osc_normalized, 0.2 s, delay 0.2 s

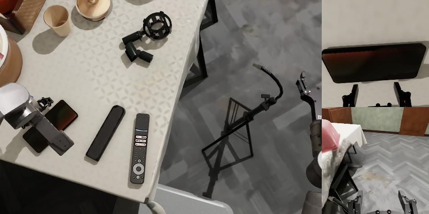R 567 -242 136, 95 12 -29, 14 -99 3, 70. L 289 477 24, 10 20 -97, -88 47 1, 70. Camera 149 66 1008, 25 7 -96, 28 -96 0

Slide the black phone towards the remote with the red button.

[0.000, 0.000, 0.000, 0.000, 0.000, 0.000, -1.00, -0.072, -0.079, 0.001, 0.010, -0.002, 0.204, -1.00]
